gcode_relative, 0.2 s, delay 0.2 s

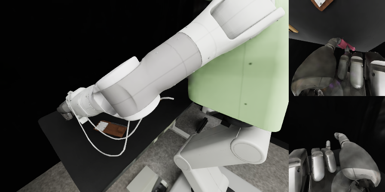R 546 -334 182, 83 -30 48, -56 -39 73, 30, tips -46 -77 197, -44 -114 198, -24 -79 96, -4 -83 91, 16 -88 80. L 544 437 80, 26 -15 -95, 78 61 11, 25, tips -43 78 196, -44 112 197, -25 76 99, -5 79 94, 14 82 85. Camera -67 610 564, 53 -62 -57, -76 -65 0

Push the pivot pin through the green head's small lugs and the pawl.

T1 G91 G1 X-5.6 Y-4.1 Z-19.5 A11.7 B2.8 C-4.0 S32.3
T2 G91 G1 X0.0 Y0.0 Z0.0 A0.0 B0.0 C0.0 S0.0
